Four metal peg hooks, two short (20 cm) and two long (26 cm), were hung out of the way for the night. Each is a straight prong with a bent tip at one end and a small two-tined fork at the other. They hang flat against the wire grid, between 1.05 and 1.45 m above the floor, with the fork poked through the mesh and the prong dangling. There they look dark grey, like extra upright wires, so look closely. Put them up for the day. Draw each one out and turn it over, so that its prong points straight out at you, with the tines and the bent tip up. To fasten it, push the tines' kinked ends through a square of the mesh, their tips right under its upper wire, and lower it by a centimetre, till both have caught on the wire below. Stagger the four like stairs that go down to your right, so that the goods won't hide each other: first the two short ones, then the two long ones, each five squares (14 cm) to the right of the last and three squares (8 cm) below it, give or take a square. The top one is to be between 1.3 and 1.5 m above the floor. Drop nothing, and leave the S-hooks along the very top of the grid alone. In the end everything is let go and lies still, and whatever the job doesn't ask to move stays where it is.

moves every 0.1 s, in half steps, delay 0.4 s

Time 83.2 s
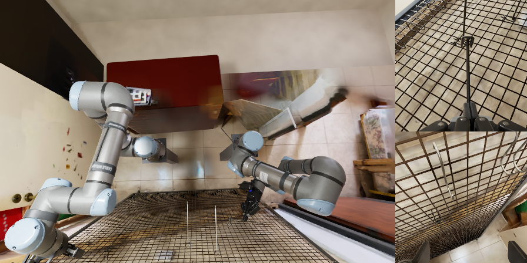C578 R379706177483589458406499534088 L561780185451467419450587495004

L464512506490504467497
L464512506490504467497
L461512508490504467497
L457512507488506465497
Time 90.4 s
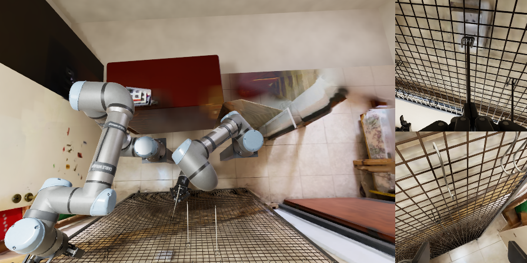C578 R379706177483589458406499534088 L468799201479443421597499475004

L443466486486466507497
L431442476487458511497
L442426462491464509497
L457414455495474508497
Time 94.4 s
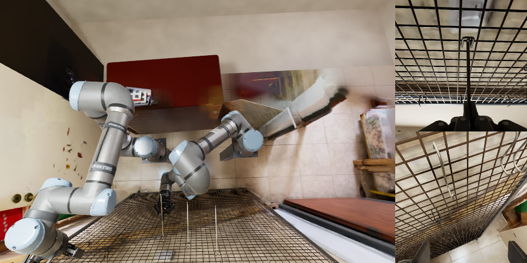C578 R379706177483589458406499534088 L453785184506426433600504504004

L502522500480500499497
L502522500482498499497
L502520498484498501497
L502518498486498501497
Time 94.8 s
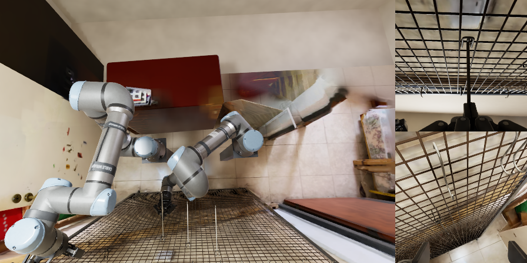C578 R379706177483589458406499534088 L453788185505420441600504503004

L502516498488500501497
L502514498490500499497
L502512498490500499497
L502512498492500499497
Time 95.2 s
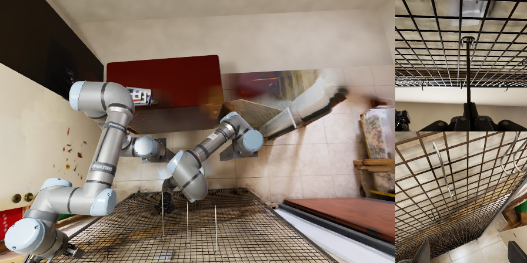C578 R379706177483589458406499534088 L453790185505415447600504503004

L502510498492500499497
L502510498492500499497
L502510498492500499497
L502510498492500499497
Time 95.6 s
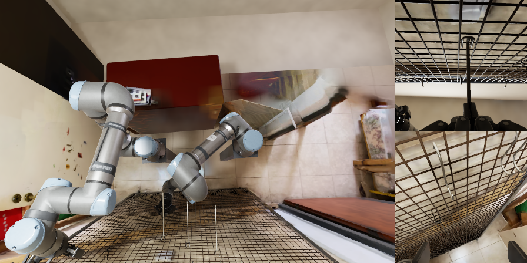C578 R379706177483589458406499534088 L453791185505413451600504503004

L502510498492500499497
L502510498492500499497
L502510498492500499497
L502510498492500499497
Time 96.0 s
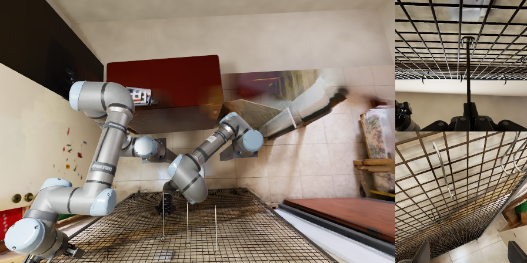C578 R379706177483589458406499534088 L453792185505411454600504503004

L502510498492500499497
L502508498494500500497
L502508498
L502506498
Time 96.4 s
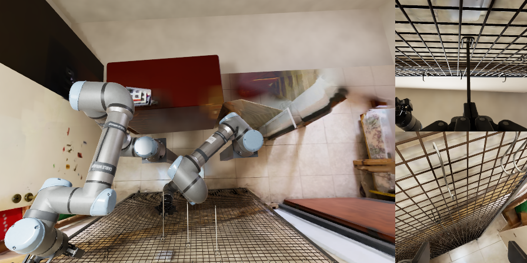C578 R379706177483589458406499534088 L453793184505410457600504503004

L502504498
hold
hold
hold
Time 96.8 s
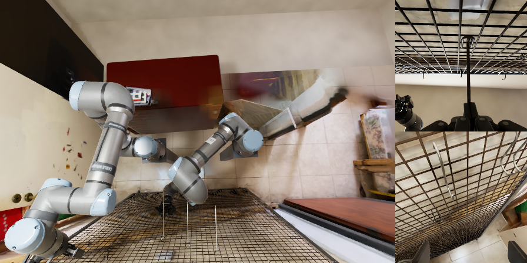C578 R379706177483589458406499534088 L453794184505409460600504503004

L502502500500500500523
L500504500500500500523
L500514504500500500523
L497522510500500500523
L497530514500500500510
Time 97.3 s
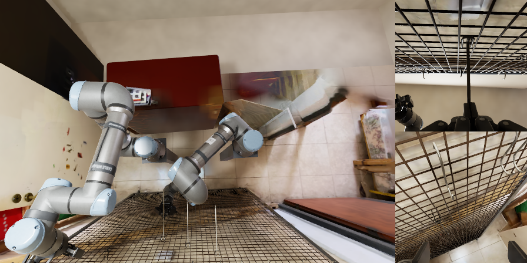C578 R379706177483589458406499534088 L453794184505408460600504503004

L497536518
L497540520
L497542520
L497544522
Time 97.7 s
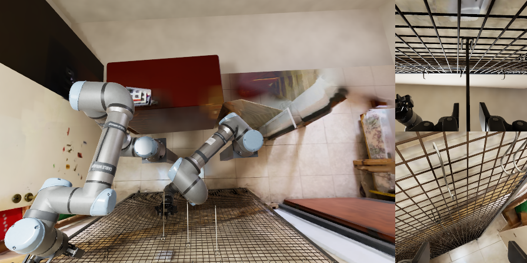C578 R379706177483589458406499534088 L453796185505409460600504503027

L497544522
L497534518
L493532516504508502500
L489530513508514505500
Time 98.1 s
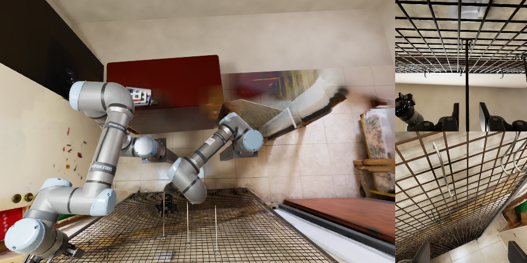C578 R379706177483589458406499534088 L453801187505409460600504503027

L481528513513526509500
L475530510519536513500
L470524506525546516500
L468518504529552518500
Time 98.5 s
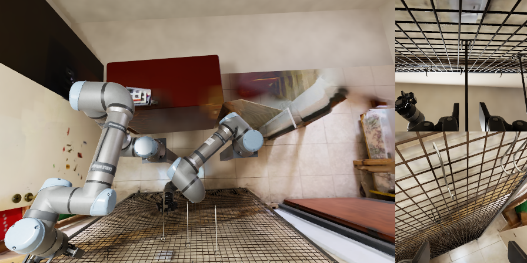C578 R379706177483589458406499534088 L453805189505409459600504502027

L464504500529556520500
L462498498531558520500
L462492496531558520500
L460490495531558522500
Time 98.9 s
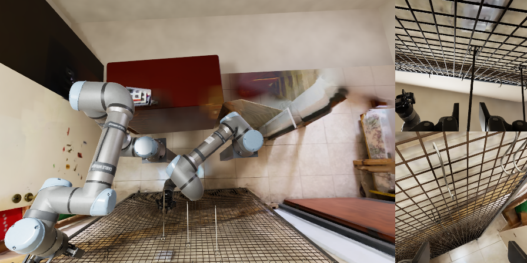C578 R379706177483589458406499534088 L450809190503412453599509489027

L460486493533558522500
L460484493533556522500
L460482493533556524500
L460482493533556524500
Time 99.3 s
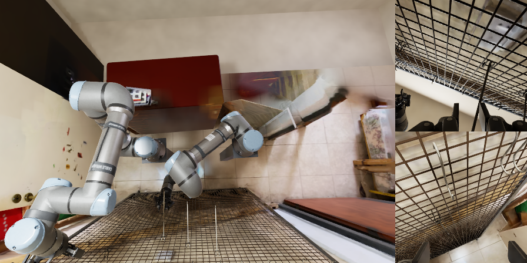C578 R379706177483589458406499534088 L446810189497419442593520468027

L460480493535556524500
L460480491535556524500
L460480491534556526500
L460478491534554526500
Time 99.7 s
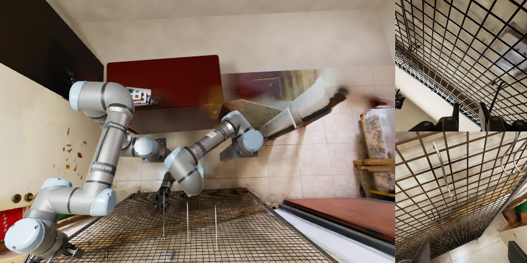C578 R379706177483589458406499534088 L441809188490426433580533451027

L458478493536554526500
L458478493536552526500
L458476495538552529500
L458476495538552529500
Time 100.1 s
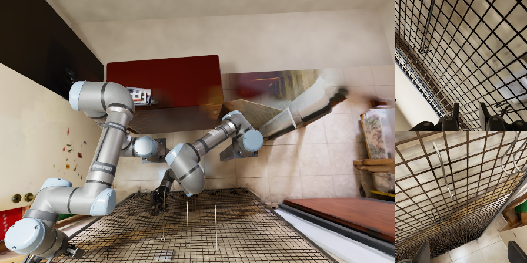C578 R379706177483589458406499534088 L436807187480435427563549440027

L460476495538550531500
L460476495540548531500
L460476495540546531500
L460476495542544533500
